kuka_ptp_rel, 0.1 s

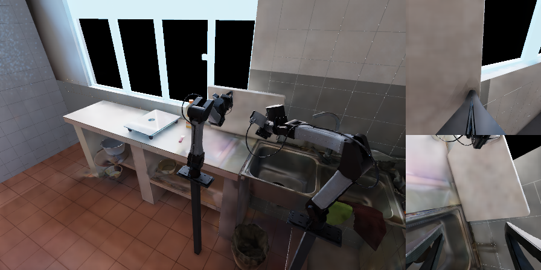R joints 66 77 69 -16 28 -49, 243 36 315, 76 54 -36, 54 -21 81, 85. L joints 1 96 49 75 -2 -89, 473 328 360, 89 6 46, -46 -2 89, 0. Camera -717 -184 817, 73 45 -52, 52 -85 -1

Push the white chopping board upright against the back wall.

R: GRIP(84.6)
L: PTP_REL {A1 -0.02, A2 -0.27, A3 0.12, A4 1.20, A5 -0.12, A6 0.08}
